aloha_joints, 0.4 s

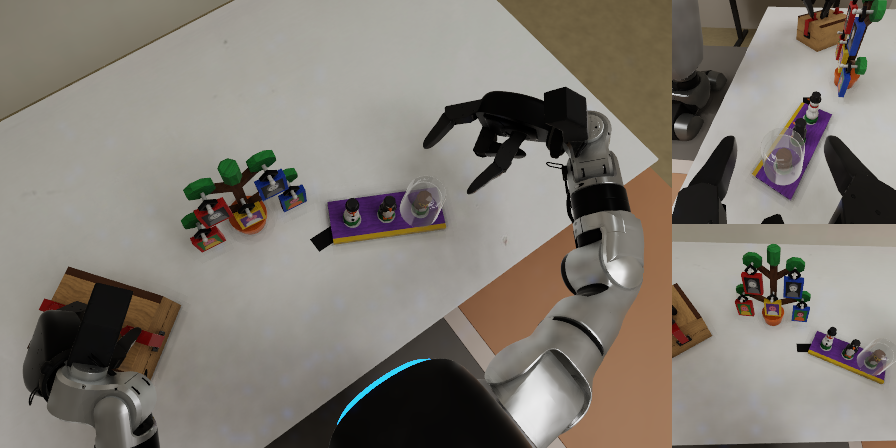R joints -25 -73 1 44 43 -9 61, 283 -283 148, -9 86 -50, 99 10 0, 81, tips -5 51 146, -3 147 143, -47 55 75. L joints -43 57 -14 -7 23 66 -44, 344 242 98, -4 -43 -90, 94 30 -19, 29, tips 12 83 134, 13 130 132, 55 59 67. Camera 116 21 765, 28 -17 -95, -54 -84 -1
[-0.757, 0.990, -0.245, -0.124, 0.400, 1.145, -0.766, 0.30, 0.012, 0.083, 0.134, 0.013, 0.130, 0.132, 0.055, 0.059, 0.067, -0.431, -1.266, 0.009, 0.775, 0.748, -0.149, 1.060, 0.83, -0.005, 0.051, 0.146, -0.003, 0.147, 0.143, -0.047, 0.055, 0.075]

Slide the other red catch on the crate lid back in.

[-0.777, 0.988, -0.235, -0.073, 0.391, 1.106, -0.762, 0.36, 0.012, 0.082, 0.134, 0.013, 0.130, 0.132, 0.055, 0.059, 0.066, -0.431, -1.266, 0.009, 0.775, 0.748, -0.149, 1.060, 0.91, -0.005, 0.052, 0.146, -0.003, 0.147, 0.143, -0.047, 0.055, 0.075]
